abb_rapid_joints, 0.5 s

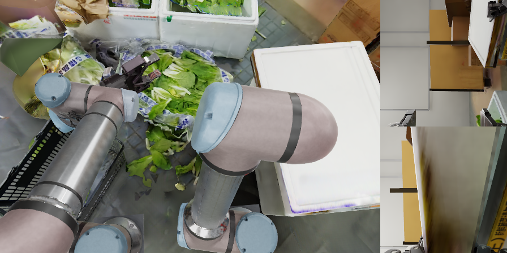R joints 77 -65 141 -76 135 91, 438 -353 383, 54 -84 0, 0 1 -100, 50. L joints 78 -88 123 -35 138 91, 489 31 583, 51 -86 0, 1 0 -100, 81. Camera 72 3 1272, 31 -7 -95, -8 -100 5
T_ROB_R: MoveAbsJ [77.5,-64.6,141.3,-76.4,135.1,91.0], vmax, fine, tool0;
T_ROB_R: g_MoveTo 50.0;
T_ROB_L: MoveAbsJ [78.2,-88.0,122.9,-34.6,138.3,91.1], vmax, fine, tool0;
T_ROB_L: g_MoveTo 80.7;

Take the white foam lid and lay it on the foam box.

T_ROB_R: MoveAbsJ [78.0,-64.3,141.9,-77.2,137.1,91.1], vmax, fine, tool0;
T_ROB_R: g_MoveTo 10.2;
T_ROB_L: g_MoveTo 79.8;
